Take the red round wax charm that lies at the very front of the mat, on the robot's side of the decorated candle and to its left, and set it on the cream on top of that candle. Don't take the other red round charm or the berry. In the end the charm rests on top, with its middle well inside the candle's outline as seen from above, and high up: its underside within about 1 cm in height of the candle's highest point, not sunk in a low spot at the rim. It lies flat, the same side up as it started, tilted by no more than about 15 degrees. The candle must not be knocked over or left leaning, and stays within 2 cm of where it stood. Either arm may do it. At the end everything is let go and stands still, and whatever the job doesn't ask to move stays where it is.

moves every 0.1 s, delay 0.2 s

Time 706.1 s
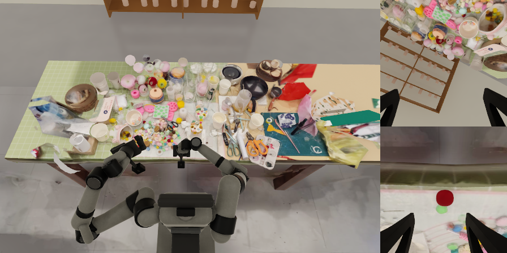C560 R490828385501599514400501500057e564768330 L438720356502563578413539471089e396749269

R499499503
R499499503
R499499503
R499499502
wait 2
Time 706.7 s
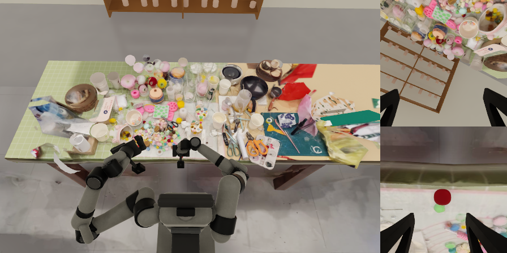C560 R490827386501599514400501500057e563766331 L438720356502563578413539471089e396749269

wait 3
R499507500
R498513500
R498513500
R498512498500499500495e498495504
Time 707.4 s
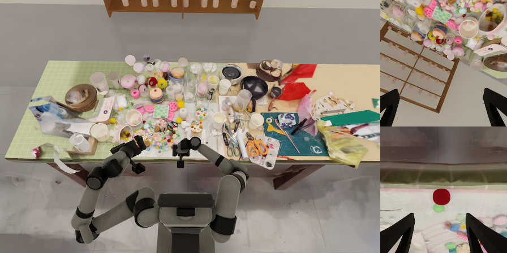C560 R490828386501599514400500501057e563766331 L438720356502563578413539471089e396749269

R498509498500499500495e499492505
R501507500501499498491
R502506502501500499494
R501506502501500499490
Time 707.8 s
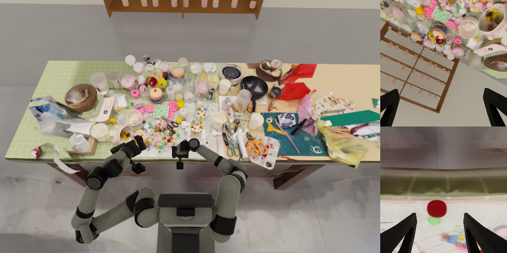C560 R489833386500599513400500501050e562766332 L438720356502563578413539471089e396749269

R499506500500500500492
R499504500
R500504499e500495503
R500504498e500494504
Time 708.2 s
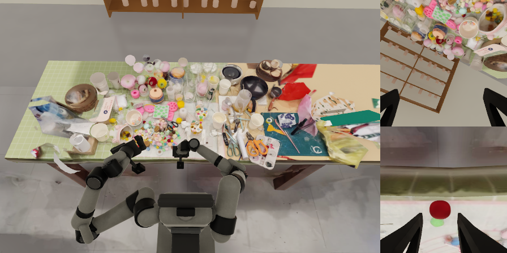C560 R490835387500599514400500502038e562766332 L438720356502563578413539471089e396749269

R501502499501499499495
R501500501501499499495
R501500500500499499490
R501501499500499499490
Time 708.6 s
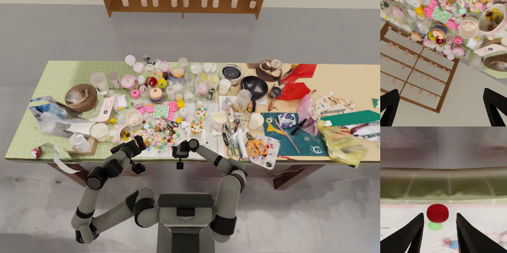C560 R489836387500599514400500502033e562765333 L438720356502563578413539471089e396749269

R501501499500499499490
R501500499500499499490
R501500499500499499491
R501500499500499499495
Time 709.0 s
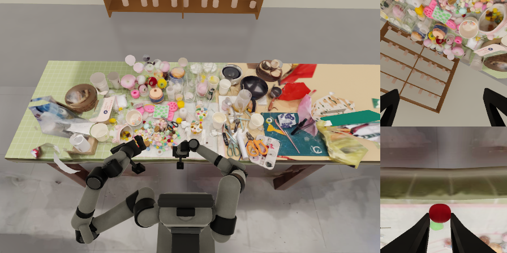C560 R489836387500599514400500502023e562765333 L438720356502563578413539471089e396749269

R501501499500500500495
R501488500500500500495
R500476500500500500505
R502460505
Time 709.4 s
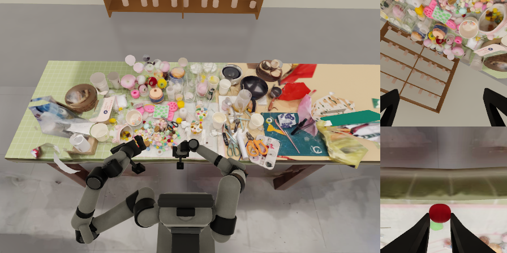C560 R489835386500599513400500502022e562763333 L438720356502563578413539471089e396749269

R506453508
R512449515
R514449518e512462513
R517452521e510458513
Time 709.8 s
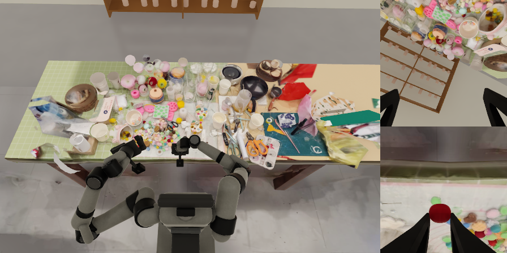C560 R489818387500599513400499500022e565756336 L438720356502563578413539471089e396749269

R518452525
R519457527
R524460529
R525463531e500460508
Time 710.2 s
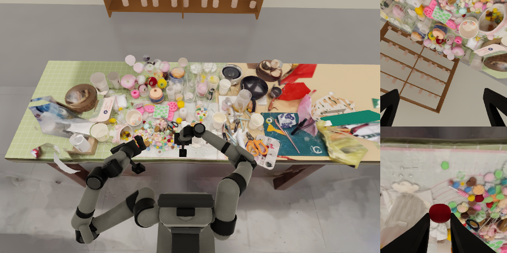C560 R495799396499599513400499500022e568742340 L438720356502563578413539471089e396749269

R525465531e497458508
R521469529
R515476522
R507488512
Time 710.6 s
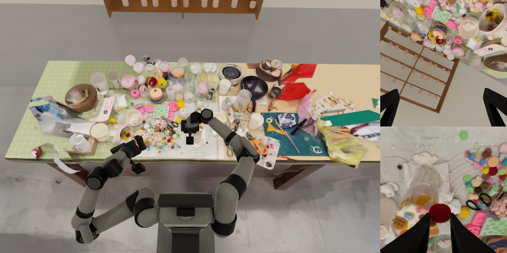C560 R504787407501599514400501502022e568731342 L438720356502563578413539471089e396749269

R498495503e497490501
R497498499e498492500
R498497500
hold
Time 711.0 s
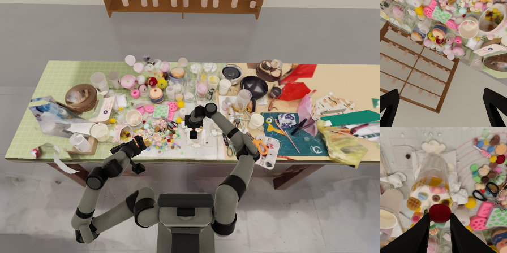C560 R508783411502599514400501502022e566727343 L438720356502563578413539471089e396749269

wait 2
R505504508
R512509518
R513514521
R509517515e487502505
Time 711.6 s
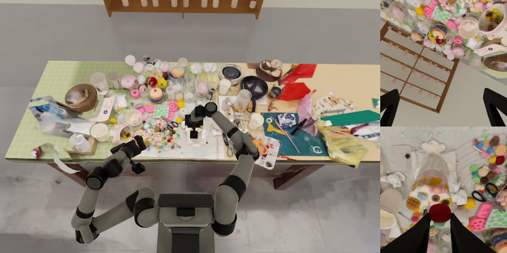C560 R509784413501599514400501502022e565726344 L438720356502563578413539471089e396749269

R502513506e491499503
R502511505
R501510505
R500512503
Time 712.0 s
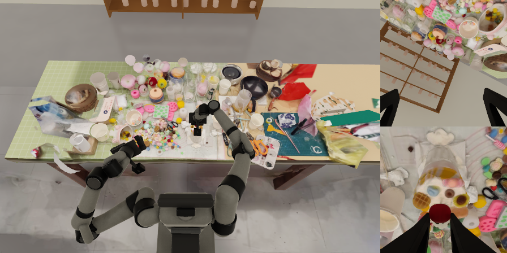C560 R514790419501599513400500503022e562728346 L438720356502563578413539471089e396749269

R502511502
R500510501
R499508501
R499507501
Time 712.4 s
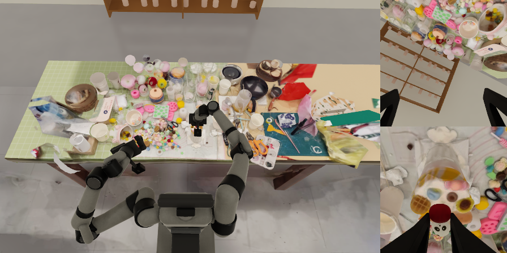C560 R514793420501599514400501502022e560730346 L438720356502563578413539471089e396749269

R500507501
R499507500
R499505500
R500503500
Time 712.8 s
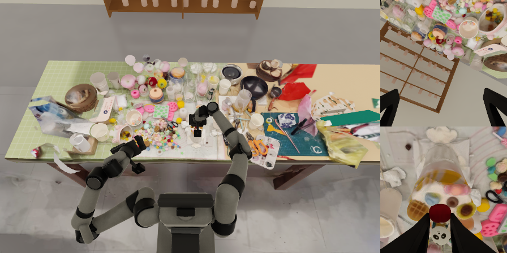C560 R514796420501599514400501502022e560731346 L438720356502563578413539471089e396749269

R500502500
R500502500500499500514
R500502500500500500512
R500501500500500500508
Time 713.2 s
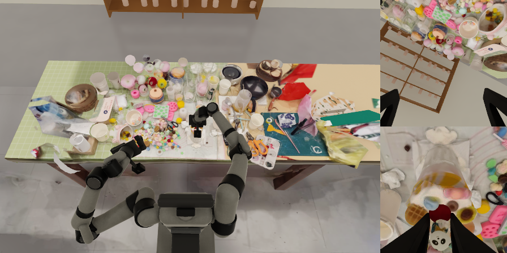C560 R514797420501599514400501501026e560732346 L438720356502563578413539471089e396749269

hold
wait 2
R500489499
R500477498
R500462491501500499512
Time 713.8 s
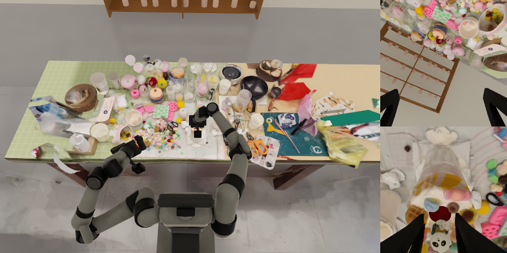C560 R514797420500599513400500501033e560731346 L438720356502563578413539471089e396749269

R504455485502501498512
R506463483501501498521
R509474485501501498516
R508488492501501499509
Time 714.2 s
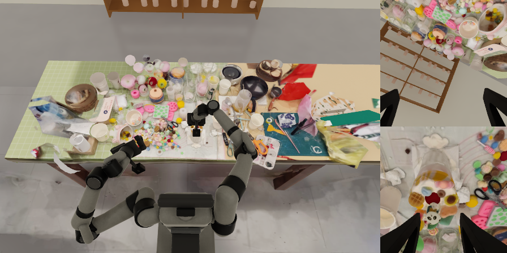C560 R511781414499599514400499500051e565724344 L438720356502563578413539471089e396749269

R507497498
R504500500
R504500500
R504500501
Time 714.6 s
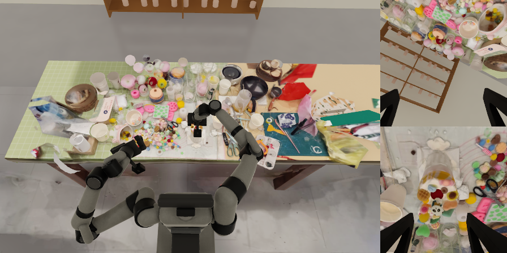C560 R512778412499599515400499500059e569721342 L438720356502563578413539471089e396749269

R502501500
hold
hold
hold
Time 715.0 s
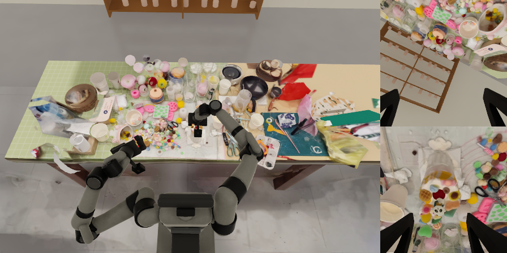C560 R513779412500599515400500501059e569721342 L438720356502563578413539471089e396749269

hold
hold
hold
hold
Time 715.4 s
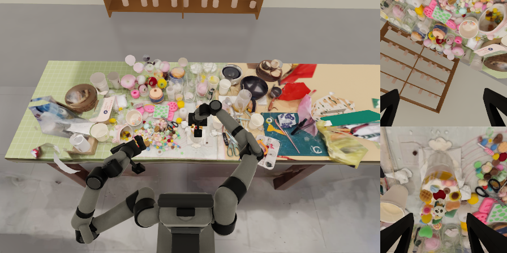C560 R513779412500599515400500501059e569721342 L438720356502563578413539471089e396749269

hold
hold
hold
hold
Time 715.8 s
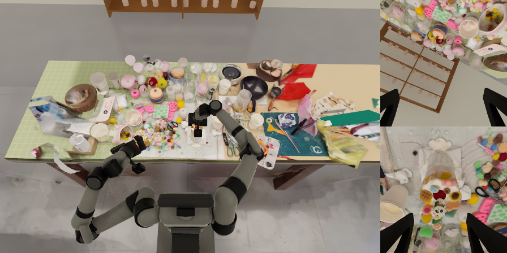C560 R513779412500599515400500501059e569721342 L438720356502563578413539471089e396749269

hold
hold
hold
hold
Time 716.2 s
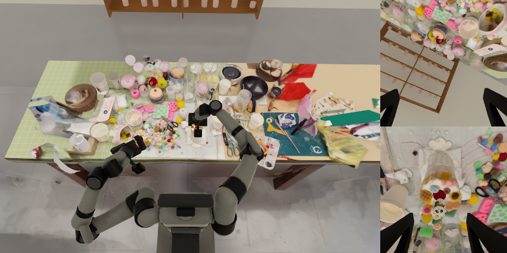C560 R513779412500599515400500501059e569721342 L438720356502563578413539471089e396749269

done
